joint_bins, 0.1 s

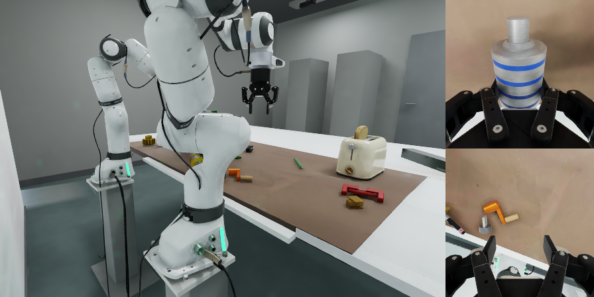R joints 34 -39 -14 -138 -10 100 2, 340 -306 273, 0 -1 -100, 42 -91 0, 67. L joints -21 -14 -1 -146 -3 111 -8, 315 303 77, -35 6 -93, -14 -99 -1, 57. Camera -346 -914 327, 62 75 -22, 77 -64 0

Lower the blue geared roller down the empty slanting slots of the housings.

128 128 128 128 128 128 128 195 127 135 125 143 131 120 137 51
